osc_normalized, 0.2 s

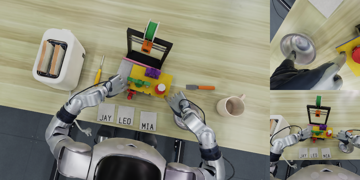R 226 -160 97, -3 -23 -97, 70 69 -18, 88, tips 6 44 137, 10 152 126, -11 81 86, -26 81 86, -39 85 77. L 259 115 87, 22 24 -95, 50 -86 -10, 91, tips -8 43 135, -11 156 125, 12 82 88, 27 82 88, 40 86 80. Camera 132 14 819, 17 1 -98, 19 -98 2

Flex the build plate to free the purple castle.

[-0.001, 0.002, -0.035, 0.000, 0.000, 0.000, -0.98, 0.000, 0.000, 0.000, 0.000, 0.000, 0.000, 0.000, 0.000, 0.000, 0.000, 0.000, 0.000, 0.000, 0.000, 0.000, 0.003, 0.003, -0.019, 0.000, 0.000, 0.000, -1.00, 0.000, 0.000, 0.000, 0.000, 0.000, 0.000, 0.000, 0.000, 0.000, 0.000, 0.000, 0.000, 0.000, 0.000, 0.000]
